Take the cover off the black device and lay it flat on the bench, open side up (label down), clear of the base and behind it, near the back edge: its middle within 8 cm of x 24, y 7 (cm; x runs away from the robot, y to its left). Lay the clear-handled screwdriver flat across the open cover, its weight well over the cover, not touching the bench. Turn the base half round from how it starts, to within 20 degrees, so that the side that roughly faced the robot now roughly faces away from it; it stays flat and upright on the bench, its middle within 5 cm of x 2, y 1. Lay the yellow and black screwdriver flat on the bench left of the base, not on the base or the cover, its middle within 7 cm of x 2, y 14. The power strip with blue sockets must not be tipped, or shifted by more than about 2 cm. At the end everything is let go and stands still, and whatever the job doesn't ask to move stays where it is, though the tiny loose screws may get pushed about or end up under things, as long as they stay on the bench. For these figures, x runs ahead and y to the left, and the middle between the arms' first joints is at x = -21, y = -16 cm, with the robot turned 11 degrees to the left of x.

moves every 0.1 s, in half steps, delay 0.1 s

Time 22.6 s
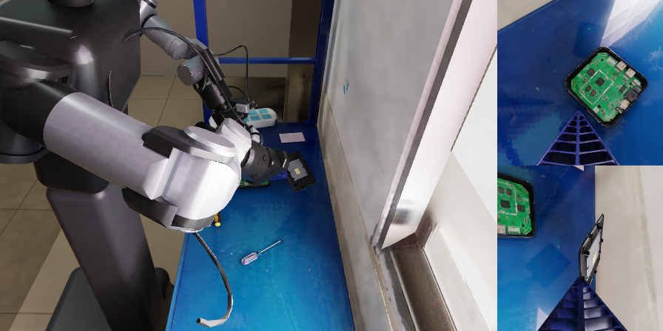C540 R526667440551566555576435508002e480586348 L499680487552576462440501420000e415592543

R522560480469456442498
R518564481473462449498
R518564481475470459498
R509560487484482475498
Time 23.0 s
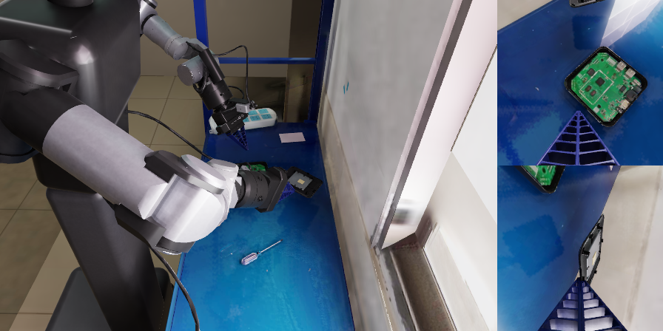C540 R531678437559555559536416542002e475598347 L499680487552576462440501420000e415592543

R508552490491492488498e464552505
R503540497e470544505
R503530497
R502516500
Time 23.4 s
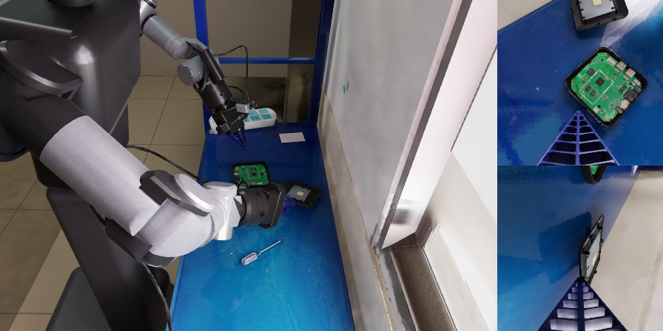C540 R532687436560553560525417549002e469607349 L499680487552576462440501420000e415592543

R500510500
R500506500502500500515
R498504500500500500515
R500502498500502500510
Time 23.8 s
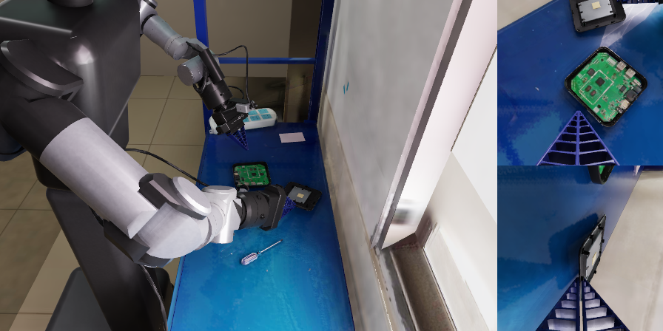C540 R532689436560553560525416549010e468608350 L499680487552576462440501420000e415592543

hold
hold
hold
hold
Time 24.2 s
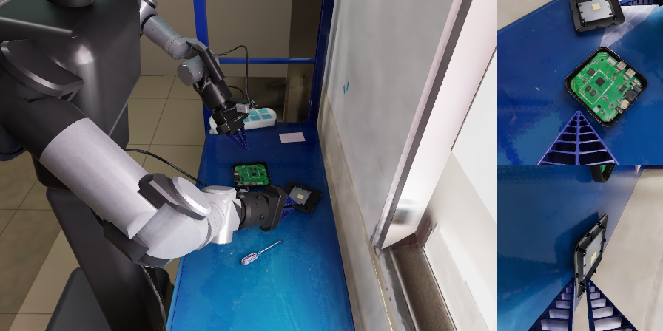C540 R532689436560553560525416549015e468609350 L499680487552576462440501420000e415592543

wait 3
R497498497
R496498493
R491496480
R488494470
R484482467500502502500 L495498487500500500540
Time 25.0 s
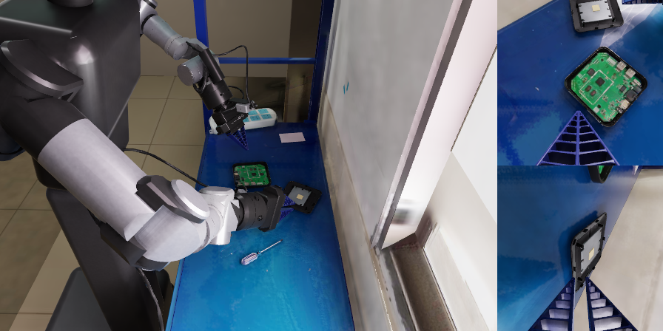C540 R531688435560552560525416548015e468608348 L499680487552576462440501420000e415592543

R479468466 L489496474500502502540
R474462463509514512528 L479488439500506502539
R471462458516528523528 L472482414500508500520
R459476452528544536516 L469476390500514500507
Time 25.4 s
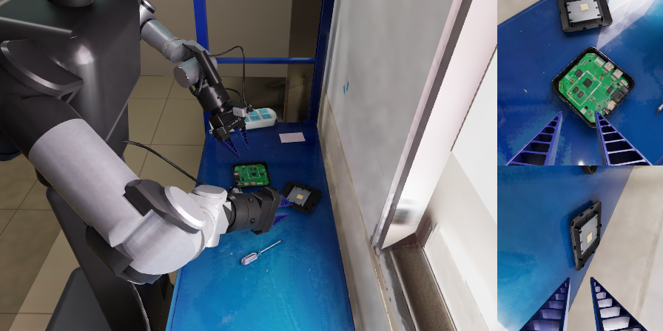C540 R528683427562553558531416544027e467604339 L497680482550578462439501421043e414595541

R454488448536556545500 L463480385502518501500
R449498443537560549500 L464482379505528503500
R451498442537562549500 L460488380508536506500
R451498442537564549500e451510461 L466496387512548505500
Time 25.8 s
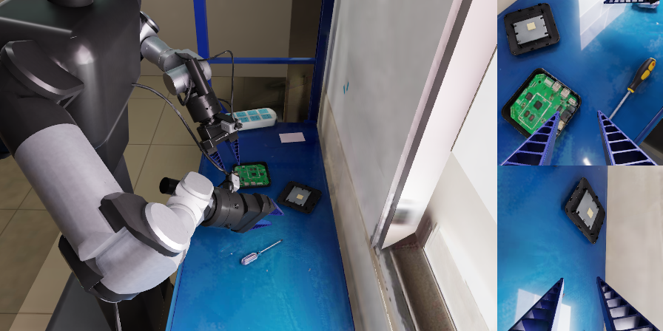C540 R518680414564562545570429499043e461602329 L487677457541581458426502433050e418608533

R451498442539562548500e449506459 L466502389514558507500
R452498440539564550500 L471514408516562508500
R454498439537564549500 L476522421516564508500
R458496447533558543500 L488534445514548507500
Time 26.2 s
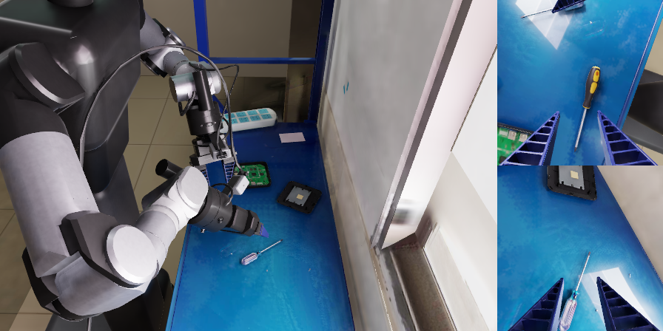C540 R508681403559573535578461452043e453602322 L480678438520587454407502464050e435615525

R458500449531552542500 L496540458509532504500
R472498464522536530500 L496548476505516503500e513520462
R485498475513522517500e477492483 L500548484
R493498489506510507500e484500492 L500540490
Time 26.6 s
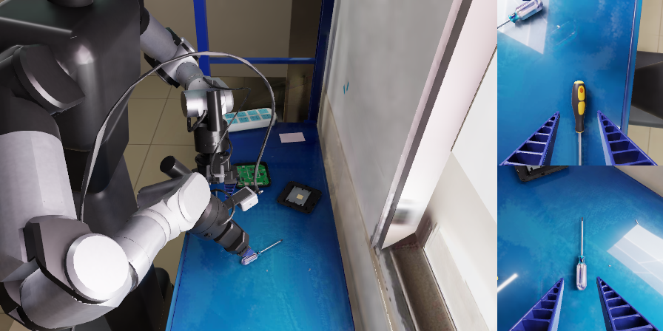C540 R500681393548582532559497419043e447598315 L479687429505590457401501490050e447619515

R499500494 L498530492
L499520494
L499514496
L499506496
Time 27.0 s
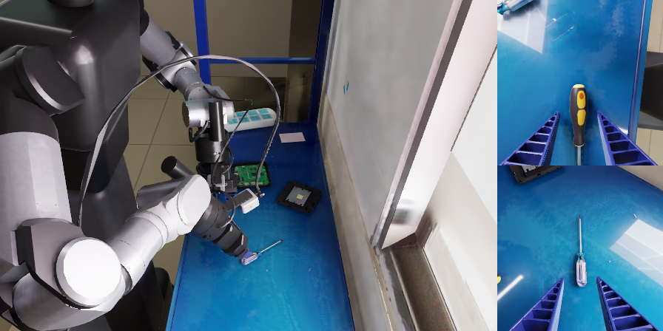C540 R499680392547582532557500418043e445598314 L479693428505590458401500489050e446621512

hold
hold
hold
hold
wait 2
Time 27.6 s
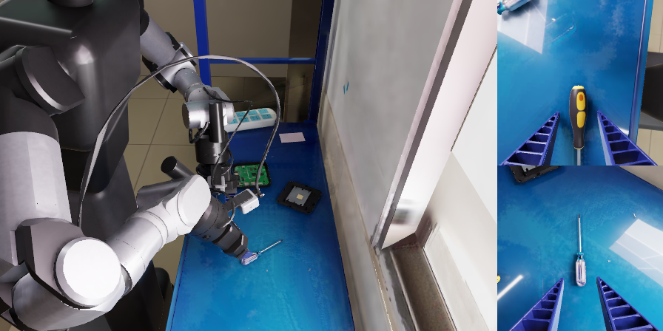C540 R499680392547582532557500418043e445598314 L478693427505590458401500490050e446621512

hold
L501500498500500500460
L503500495502502500460
L501490496502502500471
L502482500500500500490
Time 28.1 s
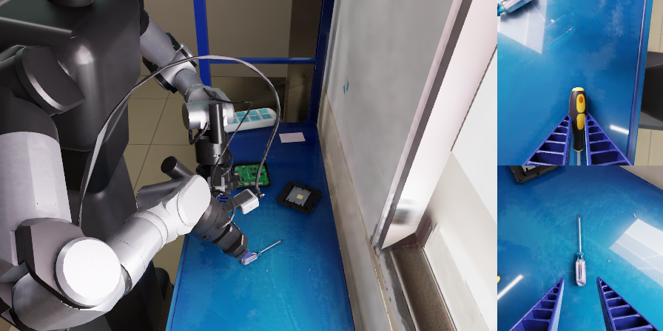C540 R499680392547582532557500418043e445598314 L478693427504591458400500490017e446621512

L506464509498492500491
L511452520500486500491
L520454547500466498490
L528460571500446498490
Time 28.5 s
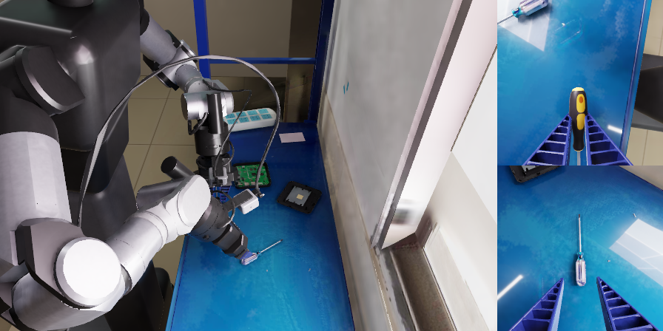C540 R499680392547582532557500418043e445598314 L480686430508591458402500481017e445619515

L535472599500432500490
L539476608500424500490
L542486617500418500490
L541490616500418500490
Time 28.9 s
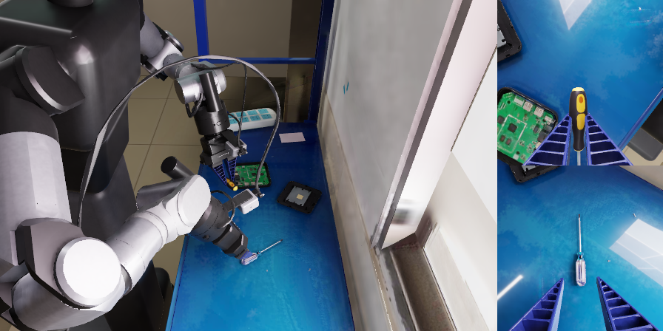C540 R499680392547582532557500418043e445598314 L488680450528591468425500434017e433617523

L540498618500418500490
L541502616500420500490e447516486
L537510615500420500490e458524473
L540516618500416500490
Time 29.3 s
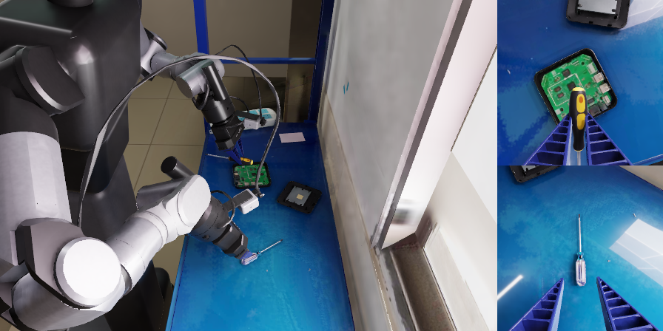C540 R499680392547582532557500418043e445598314 L496680471540591486468500405017e422618524

L534524603500428500490
L530528587500440500490
L516536558500460502490
L512538532500478500490
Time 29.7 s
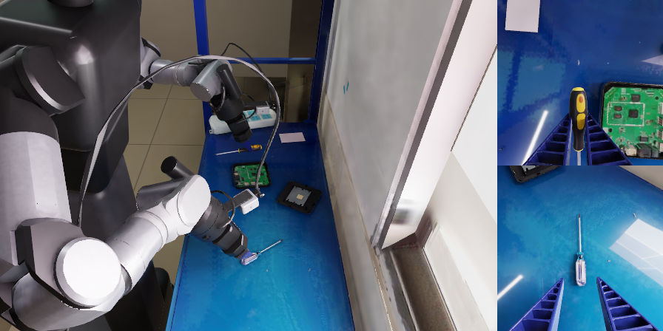C540 R499680392547582532557500418043e445598314 L503686494541591510524500403017e419623518

L507534511500490500490
L501528504
L501516498
L502508500
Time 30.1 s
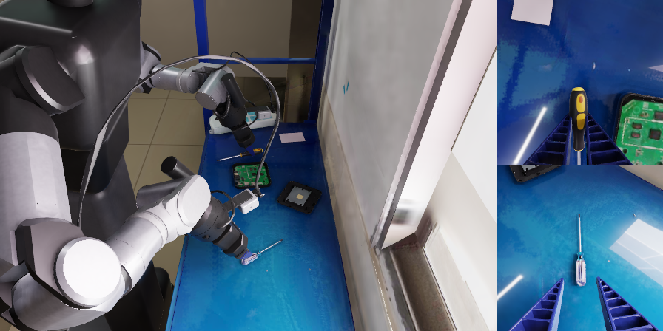C540 R499680392547582532557500418043e445598314 L504692497540591513530501405017e419624515

L502504500500500500522
L502500500500500500522
L502498500498500499515
hold
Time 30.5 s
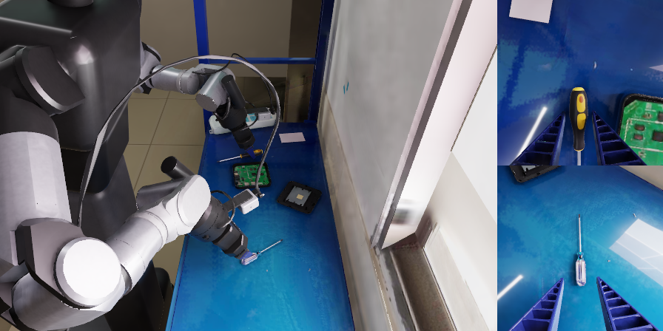C540 R499680392547582532557500418043e445598314 L504693497540591513530500405036e419624515

hold
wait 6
R500506502 L500494498
R502512501 L498488499
R505526505 L493470498
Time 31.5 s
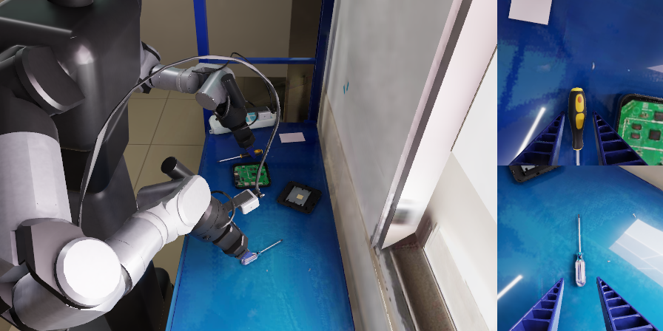C540 R499681392547582532557499418043e445598315 L504692497541591512530500405037e419624516

R507538504 L489456499
R507542504 L490452502498504509481
R507540502 L489454507496508517481
R505532505 L502468518495512528489
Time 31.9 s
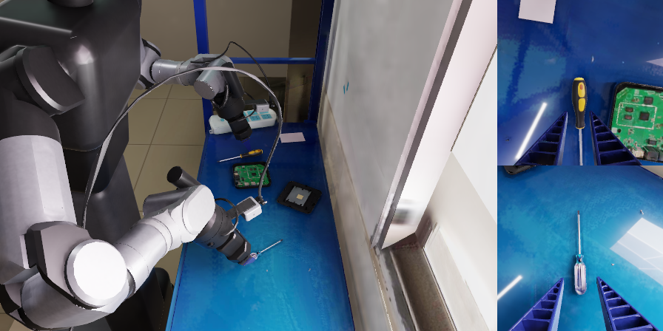C540 R501688393548582532557500418043e445602317 L501684497535593510528500404025e421622518

R505526505 L505486528493516539500
R503516503 L509496535493516539500
R500510502 L508500531492514535500e582456523
R500506502 L505502521496508526500e562458524
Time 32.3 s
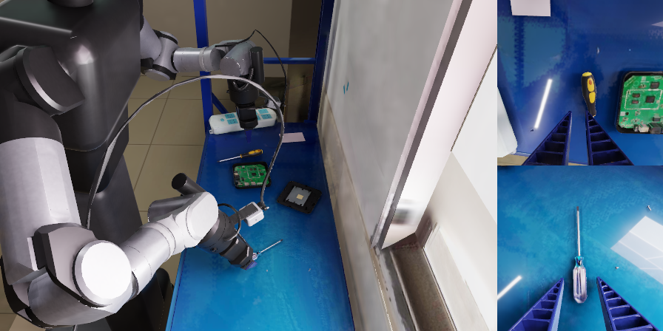C540 R502692393547582532557499418043e445604319 L500682501510599502516500401019e435617522

R499504502 L504502517499506515500
L501502504500504506500
hold
hold
